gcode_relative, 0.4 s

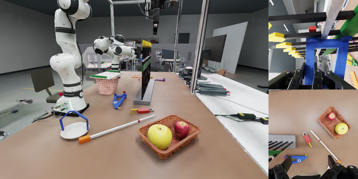R 560 -540 526, -3 0 -100, -1 -100 0, 88. L 431 141 404, 52 85 -8, -10 -3 -99, 23. Camera 556 -1301 454, -14 94 -32, 99 14 0

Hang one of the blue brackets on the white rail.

T1 G91 G1 X0.0 Y0.0 Z0.0 A0.0 B0.0 C0.0 S87.7
T2 G91 G1 X-1.0 Y0.5 Z-9.9 A-0.7 B-2.2 C-0.1 S0.1
